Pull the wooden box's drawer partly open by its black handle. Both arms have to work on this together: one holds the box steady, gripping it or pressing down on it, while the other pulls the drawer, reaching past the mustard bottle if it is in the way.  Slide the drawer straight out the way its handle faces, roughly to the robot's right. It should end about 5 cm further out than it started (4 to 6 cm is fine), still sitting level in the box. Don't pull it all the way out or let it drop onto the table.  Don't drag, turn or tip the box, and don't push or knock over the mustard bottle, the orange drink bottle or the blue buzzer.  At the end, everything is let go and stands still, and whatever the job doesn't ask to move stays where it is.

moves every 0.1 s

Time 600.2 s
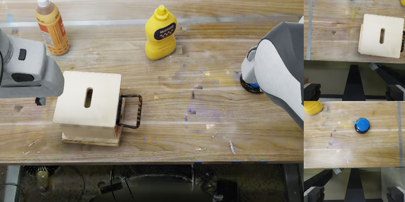C563 R566648331499600501600501498078e565564215 L437652326500600498600500503078e440563213

R491504503500500502500 L503503504500495500500
R482508506500500505500 L506506509500490500500
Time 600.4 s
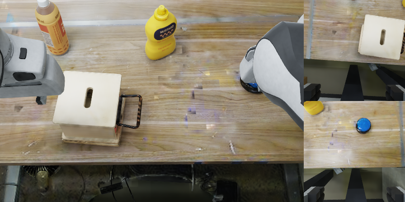C563 R565648331498600501600502499078e565563215 L437652326500600498600500506078e440563213

R467518511501501509488 L511513516500482500500
R459524514501502512488 L513518521500476501500
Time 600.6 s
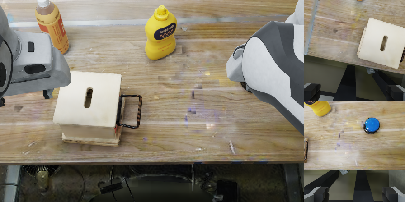C563 R556653333490599501599510498063e567562220 L440656330501600498597500523078e441561219

R456530514501501513492 L514521521500474501500
R459531514501501512500 L514521520500474501500
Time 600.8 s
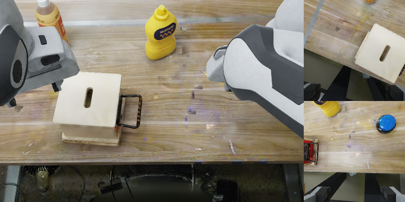C563 R547659336481598502598519497056e568560227 L443660334500600498591501542078e443559226

R462532514501501512487 L512521519501475500500
R462533514501501513500 L512521519501475500500
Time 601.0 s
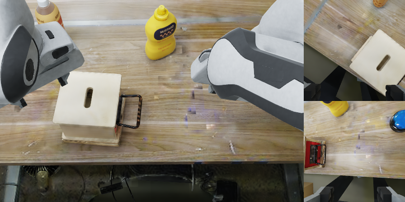C563 R538666338472596502596528497048e568558236 L445664338500600499581500559078e444558233

R463534514501501513487 L512523518500475500500
R463534514501502513500 L512523518500475501500
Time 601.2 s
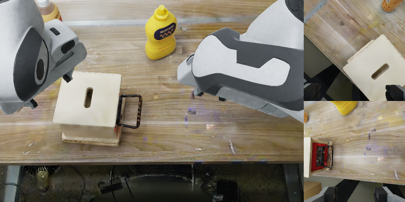C563 R533671340466594502594534496045e568557244 L447668340501600499571500570078e444557238

R463535514501502513491 L512524518500475501500
R463535514502501513500 L511525517500475501500
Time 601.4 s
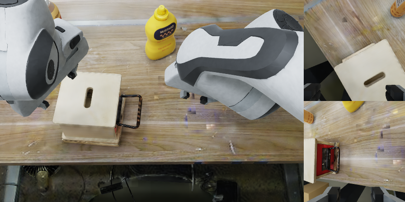C563 R524679342457590503590543495038e564557254 L450673344500600499556501583078e445557246

R463535514502501513500 L509525516500474501500
R463535514501501513500 L509526516501474501500
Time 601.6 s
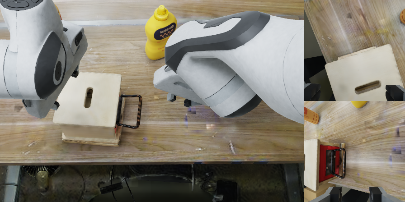C563 R517686344449586504586551495034e558559264 L452678347500600499539501592078e444557253

R467530512501501511500 L508524513501478501500
R470526510501501510500 L507521510500481501500
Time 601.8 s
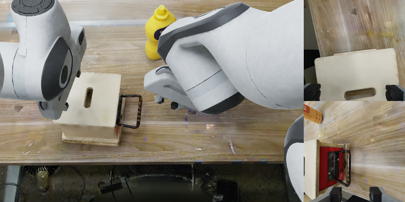C563 R508694346440580504580560494034e551563275 L454685350500600499519501598078e443559261

R478515507501501507500 L503514507500487500500
R486510505501501505500 L501509505500492500500
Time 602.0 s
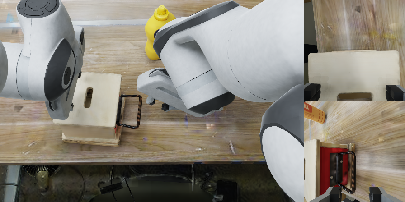C563 R504697347437577505577563494034e549565279 L454687352500600499510501599078e443559264

R495504503 L500504502500496500500
R498502500 L500502501
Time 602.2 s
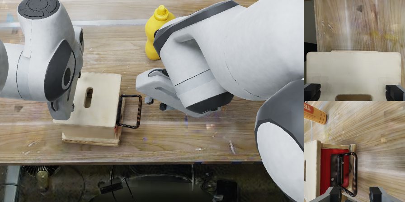C563 R503698348436576505576565494034e548565279 L454688352500600499508501600078e443560265

hold
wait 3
R497504501 L500506501
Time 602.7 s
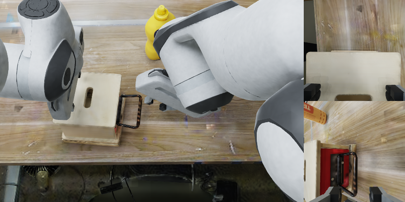C563 R503698347436576505576565494034e548565280 L454688352500600499508501600078e443560265

R494507502 L500510501
R489514503 L500512500
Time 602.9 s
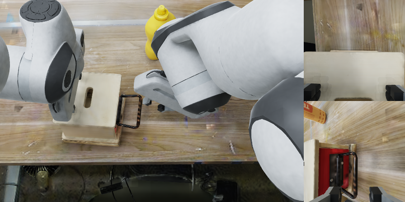C563 R501700348436576505576565494034e546567281 L454690352500600499508501600078e442560268

R486518503 L500511500
R484520503 L500507500
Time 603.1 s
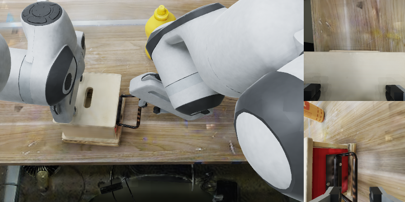C563 R498704348436576505576565494034e544569285 L454692352500600499508501600078e442561269

R484518503 L500506500
R486515504 L499505500
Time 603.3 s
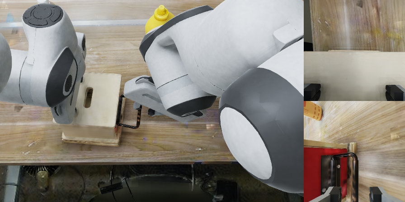C563 R495707348436576505576565494034e542571287 L455693352500600499508501600078e441561270

R488514503 L499505500
R492510502 L499505500
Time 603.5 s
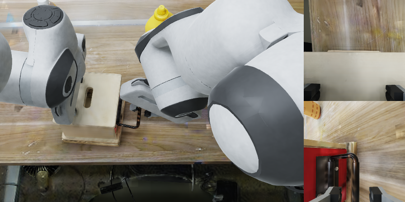C563 R493710349436576505576565494034e539573289 L454694352500600499508501600078e441561271

R495507501 L500505500
R498502501500501499466 L500504500
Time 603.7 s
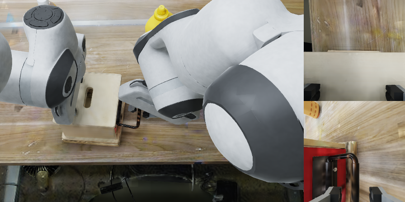C563 R492711349436576505576565494034e539574290 L454694352500600499508501600078e441561271

R499501501500501499466 L500504500
R499500501500500500482 L500504500
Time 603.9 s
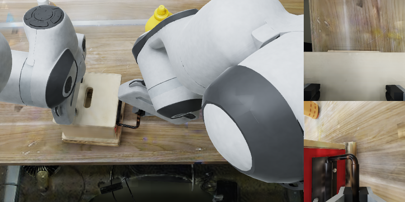C563 R492711349436577506577564493007e538574290 L454694352500600499508501600078e441561271

R499500500500500500494 L500504500
R499500500500500500494 L500504500
R499500500500500500494 L500504500
R503500500 L500504500
R508500499 L500504500
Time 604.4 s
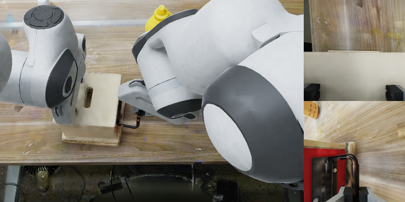C563 R492711349436577506577564493007e539574290 L454694352500600499508501600078e441561271

R516500498 L500504500
R523500497 L500504500
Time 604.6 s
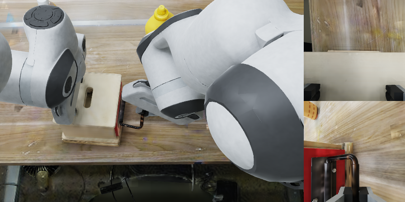C563 R494711349436577506577564493007e539574290 L454694352500600499508501600078e441561271

R524499497 L500504500
R522498497 L500504500
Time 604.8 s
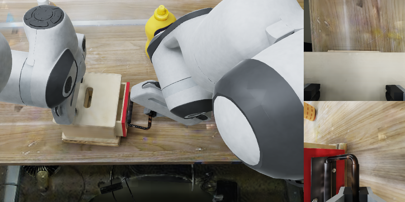C563 R500712348436577506577564493007e541573290 L454694352500600499508501600078e441561271

R516498498 L500504500
R511498498 L500504500
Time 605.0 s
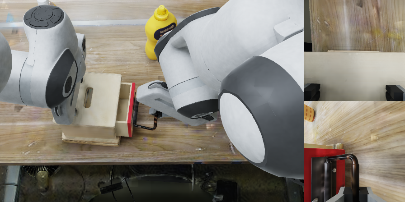C563 R503711348436577506577564493007e543572290 L454694352500600499508501600078e441561271

R505499499 L500504500
R502499499 L500504500
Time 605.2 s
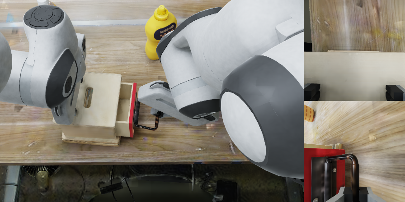C563 R504711348436577506577564493007e543572290 L454694352500600499508501600078e441561271

R501499500 L500504500
R502499500 L500504500
R502499500 L500504500
L500504500
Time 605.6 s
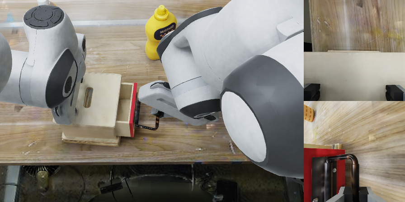C563 R504711348436577506577564493007e543572290 L454694352500600499508501600078e441561271

L500504500
L500504500
L500504500
R500499500500500500530 L500504500
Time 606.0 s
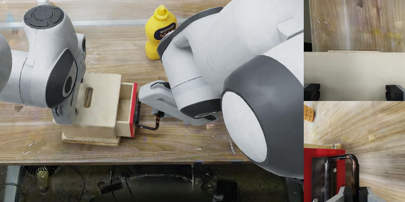C563 R504711348436577506577564493009e543572290 L454694352500600499508501600078e441561271

R500499500500500500530 L500504500
R500500500500500500526 L500504500
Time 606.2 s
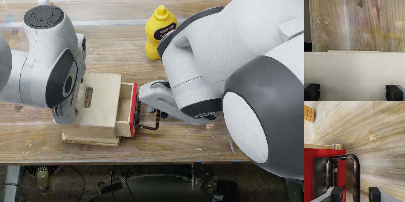C563 R504711348436577506576564493035e543572289 L454694352500600499508501600078e441561271

L500504500
L500504500
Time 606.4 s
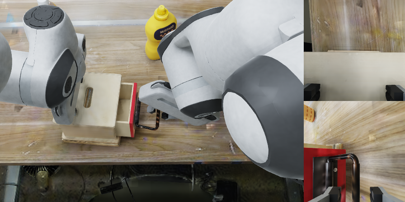C563 R504711348436577506576564493035e543572289 L454694352500600499508501600078e441561271

L500504500
L500504500
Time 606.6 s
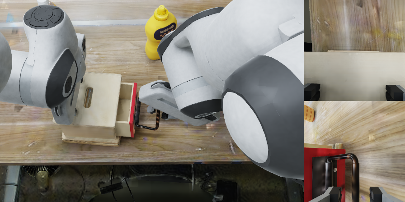C563 R504711348436577506577564493035e543572289 L454694352500600499508501600078e441561271

L500504500
R505492499 L500494500
R511485499 L500484500
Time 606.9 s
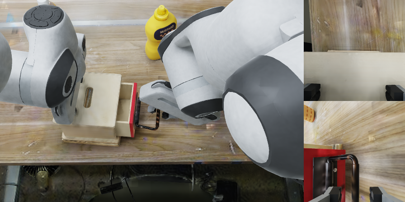C563 R505710348436577506577564494035e544571288 L454693352500600500508500600078e441561270

R514471498 L500469500
R513465497 L500461498
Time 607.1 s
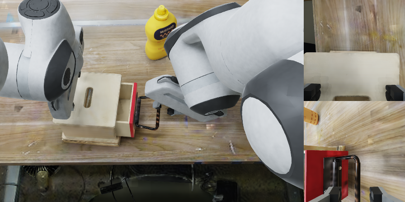C563 R508703348436577506576564494035e548568284 L454686352500600500508500600078e443559264

R506467496 L501467498
R501473497 L501476498
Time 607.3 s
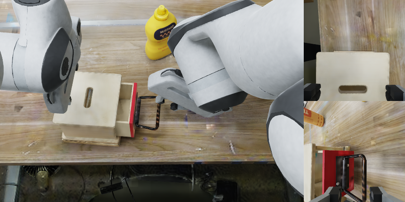C563 R509697348436577506576564494035e551564278 L454679352499600500508500600078e444558258

R499487498 L501490499
R500496499 L501497499
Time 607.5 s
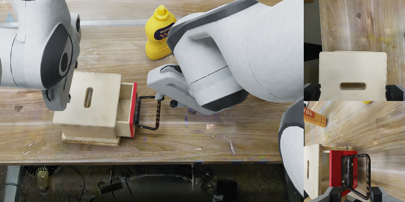C563 R509694348436577506576564494035e552563276 L454678352500600499508501600078e444558257

R501501498
hold
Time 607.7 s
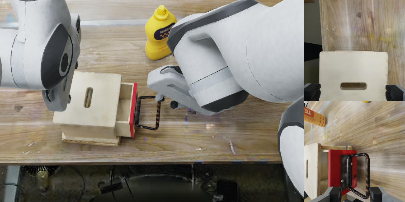C563 R509695347436577506576564493035e552563276 L454678352500600499508501600078e444558257

hold
hold
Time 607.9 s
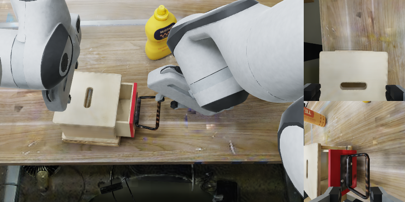C563 R509695347436577506576564493035e552563276 L454678352500600499508501600078e444558257

hold
hold
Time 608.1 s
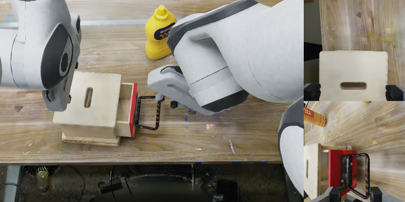C563 R509694347436577506576564493035e552563276 L454678352500600499508501600078e444558257

hold
hold
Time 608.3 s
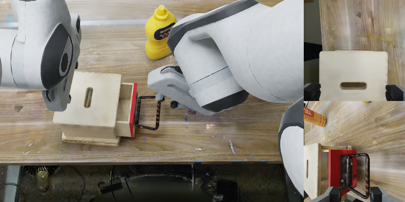C563 R509694347436577506576564493035e552563276 L454678352500600499508501600078e444558257

hold
hold
